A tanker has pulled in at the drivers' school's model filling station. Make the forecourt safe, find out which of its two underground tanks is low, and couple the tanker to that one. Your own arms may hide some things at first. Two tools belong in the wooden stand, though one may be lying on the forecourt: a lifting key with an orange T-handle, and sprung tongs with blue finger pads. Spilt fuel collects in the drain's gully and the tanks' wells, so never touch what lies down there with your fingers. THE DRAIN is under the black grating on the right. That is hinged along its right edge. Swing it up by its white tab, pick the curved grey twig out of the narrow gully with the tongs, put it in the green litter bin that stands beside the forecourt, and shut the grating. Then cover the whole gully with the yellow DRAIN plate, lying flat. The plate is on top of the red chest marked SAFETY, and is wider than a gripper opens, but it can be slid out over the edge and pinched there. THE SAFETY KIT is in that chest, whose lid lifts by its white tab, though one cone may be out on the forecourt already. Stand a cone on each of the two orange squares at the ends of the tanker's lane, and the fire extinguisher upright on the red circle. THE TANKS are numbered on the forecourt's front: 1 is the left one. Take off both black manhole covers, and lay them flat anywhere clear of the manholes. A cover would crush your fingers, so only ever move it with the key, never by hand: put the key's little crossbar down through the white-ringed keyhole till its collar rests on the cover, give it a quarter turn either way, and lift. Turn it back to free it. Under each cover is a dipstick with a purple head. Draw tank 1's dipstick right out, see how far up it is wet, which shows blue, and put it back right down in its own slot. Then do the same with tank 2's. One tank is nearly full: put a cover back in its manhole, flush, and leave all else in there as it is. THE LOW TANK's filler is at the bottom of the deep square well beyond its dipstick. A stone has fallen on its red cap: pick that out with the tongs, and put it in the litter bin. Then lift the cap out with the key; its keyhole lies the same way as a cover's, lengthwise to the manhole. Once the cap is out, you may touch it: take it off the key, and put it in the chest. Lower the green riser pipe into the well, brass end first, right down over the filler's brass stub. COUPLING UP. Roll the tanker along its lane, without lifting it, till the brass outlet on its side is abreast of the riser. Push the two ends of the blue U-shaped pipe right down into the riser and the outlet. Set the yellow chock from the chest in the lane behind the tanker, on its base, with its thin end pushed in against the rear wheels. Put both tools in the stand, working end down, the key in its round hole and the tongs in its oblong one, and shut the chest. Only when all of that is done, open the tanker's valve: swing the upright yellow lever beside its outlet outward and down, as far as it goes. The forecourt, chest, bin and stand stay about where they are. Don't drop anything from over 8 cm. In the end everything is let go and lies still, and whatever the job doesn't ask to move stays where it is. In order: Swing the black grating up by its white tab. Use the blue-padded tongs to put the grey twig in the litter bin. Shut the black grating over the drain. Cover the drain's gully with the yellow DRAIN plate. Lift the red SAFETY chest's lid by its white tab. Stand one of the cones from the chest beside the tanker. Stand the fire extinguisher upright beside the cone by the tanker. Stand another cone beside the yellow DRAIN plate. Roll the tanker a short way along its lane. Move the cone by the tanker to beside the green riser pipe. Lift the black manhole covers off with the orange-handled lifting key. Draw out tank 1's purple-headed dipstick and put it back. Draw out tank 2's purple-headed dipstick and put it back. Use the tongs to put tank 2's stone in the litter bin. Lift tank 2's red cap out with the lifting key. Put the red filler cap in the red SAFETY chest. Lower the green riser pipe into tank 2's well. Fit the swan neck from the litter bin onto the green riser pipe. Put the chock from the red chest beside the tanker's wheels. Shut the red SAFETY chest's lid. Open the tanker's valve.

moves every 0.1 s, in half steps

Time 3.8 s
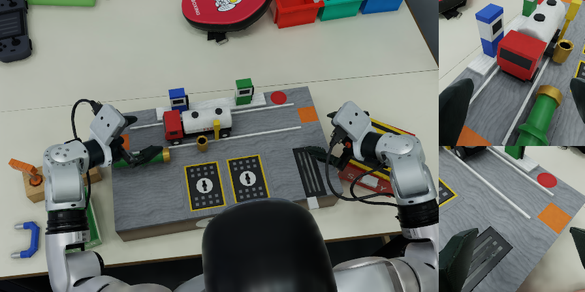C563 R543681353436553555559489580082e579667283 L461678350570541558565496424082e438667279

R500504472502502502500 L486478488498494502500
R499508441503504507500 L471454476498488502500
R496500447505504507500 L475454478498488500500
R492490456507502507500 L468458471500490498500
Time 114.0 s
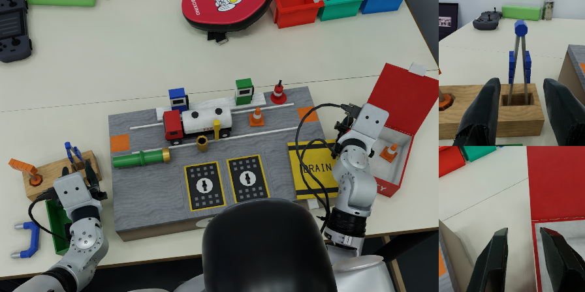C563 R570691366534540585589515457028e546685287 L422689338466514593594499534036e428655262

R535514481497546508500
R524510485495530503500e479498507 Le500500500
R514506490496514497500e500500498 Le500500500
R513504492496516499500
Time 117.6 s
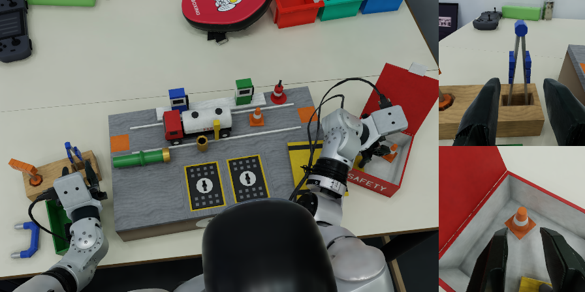C563 R586700355576564512515500401028e538673305 L422689338466514593594499534036e428655262

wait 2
R510510501
R519518505
R518518505
R516520502
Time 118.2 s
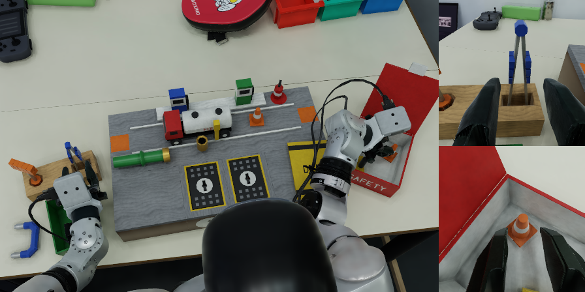C563 R589702355576564511515500401028e540672306 L422689338466514593594499534036e428655262

R514516502
R514514500
R512514500
R512514502
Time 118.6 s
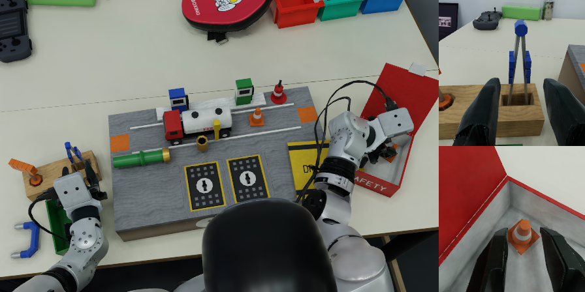C563 R591703355576564511515500401028e541672306 L422689338466514593594499534036e428655262

R514516500
R510514499
R506510501
R504506501
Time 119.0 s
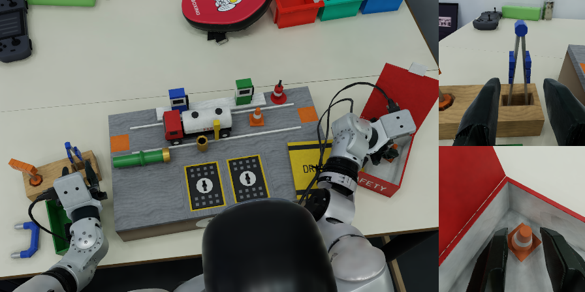C563 R593705356576564511515499401028e543671307 L422689338466514593594499534036e428655262

R502504498
R500504500500500502478
R500502500500500502478
R500502498500500502489
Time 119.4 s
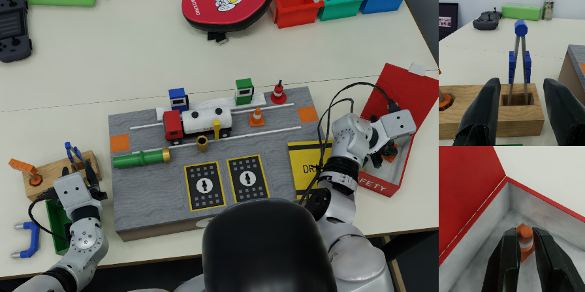C563 R593706356576564511515499401014e543671307 L422689338466514593594499534036e428655262

R500502498502500500493
R500502500502500500493
R500504498500500500493
R498504498
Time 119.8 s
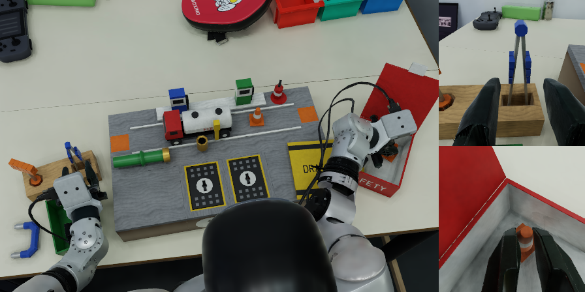C563 R593705356576564512515500401014e543671307 L422689338466514593594499534036e428655262

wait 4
R500490500
R500478500
R481452507500496500490
R459432514502490502490
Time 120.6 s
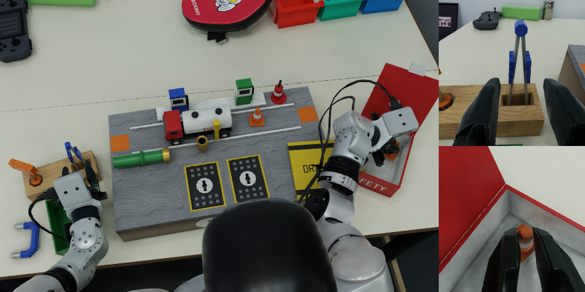C563 R592701356576564512517499401014e542671307 L422689338466514593594499534036e428655262

R438426523502486502490
R429434528502484502490
R425446529502484500490
R425456527502484500490
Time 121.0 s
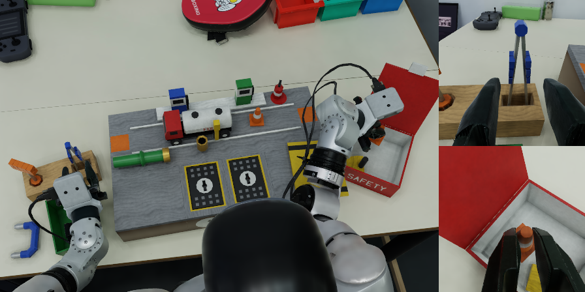C563 R582692359575564517524499403014e536669308 L422689338466514593594499534036e428655262

R431460526504484501490
R433462527502484500490e457476506
R438468525502484500490e457476506
R447472518501486496490
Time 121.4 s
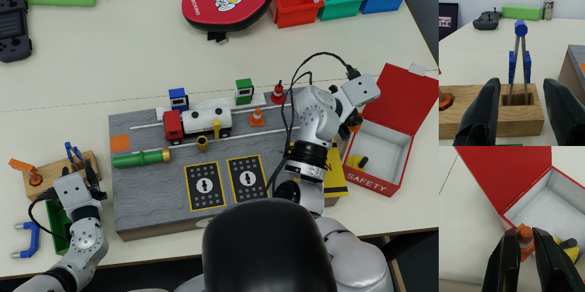C563 R568686364571565526534500406014e528666309 L422689338466514593594499534036e428655262

R459476514501488496490
R455476518501486496490
R457476518501486496490
R457480518501484496490
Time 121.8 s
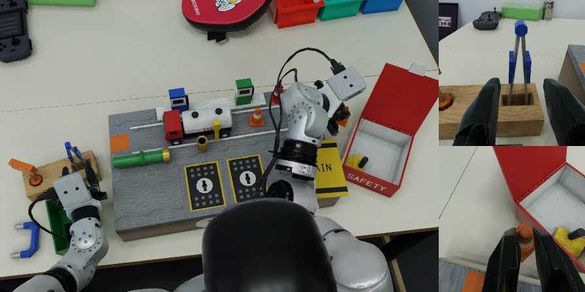C563 R561684366569565531541500409014e525664309 L422689338466514593594499534036e428655262

R459482516500484498490e472484498
R461482516502484498490e472484498
R464488513500486498490
R470488512501486496490
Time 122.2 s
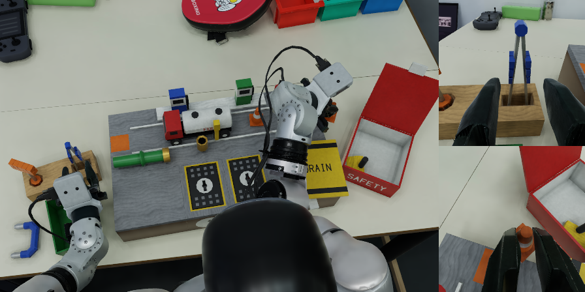C563 R554682368566565536548500412014e521662308 L422689338466514593594499534036e428655262

R465488515503484496490
R461488516503482496490
R461492516503484496490
R461496516501484496490
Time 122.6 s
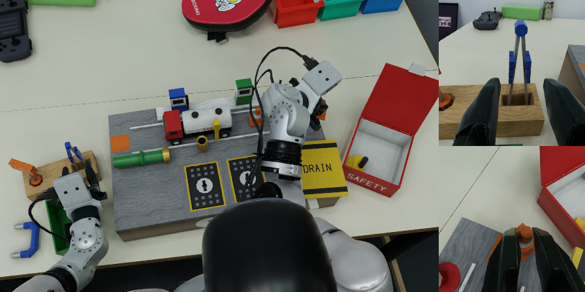C563 R550683370564565541555500416014e520662308 L422689338466514593594499534036e428655262

R472494514503488496490
R478498511502488498490
R484504510502490498490
R485508508502490498490
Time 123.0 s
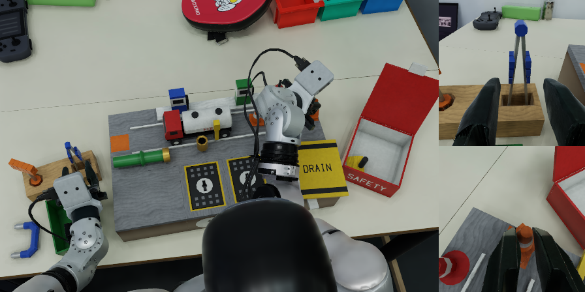C563 R546684371561565545560500420014e520662307 L422689338466514593594499534036e428655262

R489504506502492498490
R491504505503494496490
R493504503
R495508503
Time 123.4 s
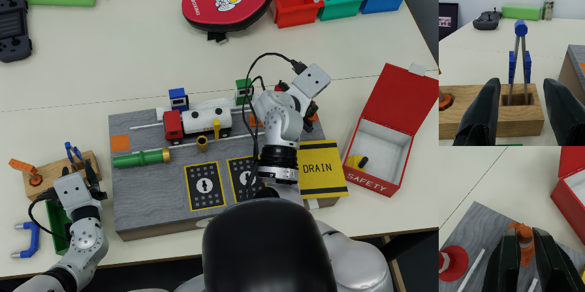C563 R545686371560565547562500422014e520664306 L422689338466514593594499534036e428655262

R495508505
R495504505
R495502503
R496502501500498498514
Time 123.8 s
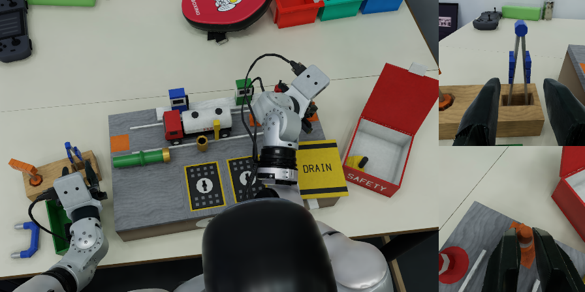C563 R545687372560564547562500421015e520664306 L422689338466514593594499534036e428655262

R496500501500498500509
R496500501500498498506
R496496501
R496496501
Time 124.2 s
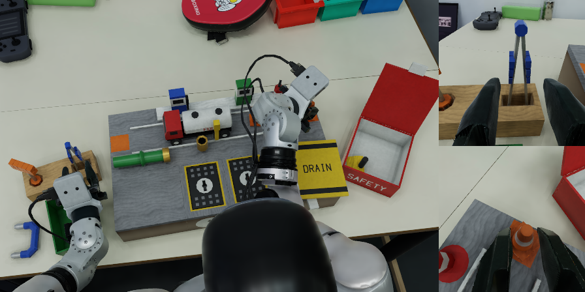C563 R545688372560564548562500422023e520665306 L422689338466514593594499534036e428655262

hold
hold
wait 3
R493492495 L520480489508502501500
R486484488 L539460480516504502500
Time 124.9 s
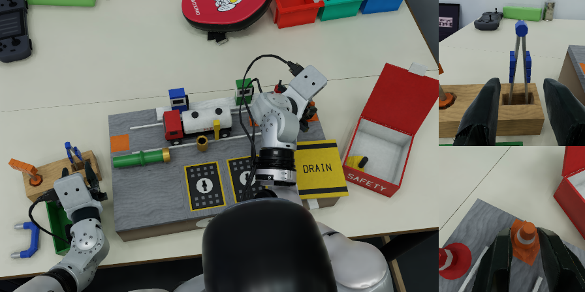C563 R544687371560564549563500422023e519664305 L424688337466512593594499535036e428655262

R484480485 L550450477520506503500
R486476486 L565454485520506503500
R486474486 L574460491518506503500
R482474487 L586464494518506503500
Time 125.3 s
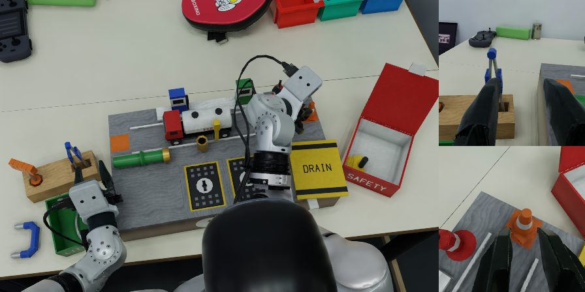C563 R541684369560564548563500422023e516664304 L434680335467501594594497533036e428655261

R489480492 L561476497514506504500
R492474501508494501500 L561478501514506504491
R493466507514486500500 L568478502516506504491
R492458511520482501500 L588476505518506503495
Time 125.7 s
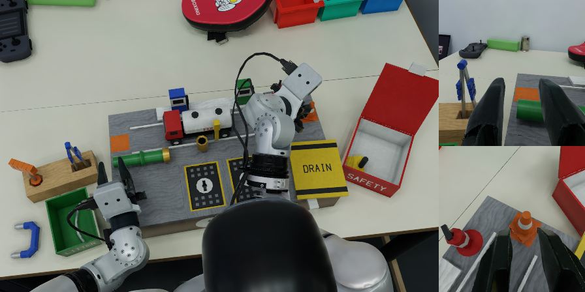C563 R540679369558561554566504425023e515664303 L445676335469492595595495530028e429660263

R493472509514486500500 L563482501512504504500
R493486505506492501500 L533490499506504503500
R493496503 L510496498
R496500501 L508498499
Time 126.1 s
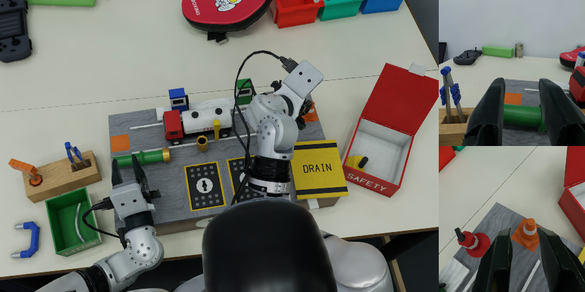C563 R539677369556559558569507428023e515665302 L450675335470488595595496530027e431663265

L508500499
L507500497
L506498499
L504498499
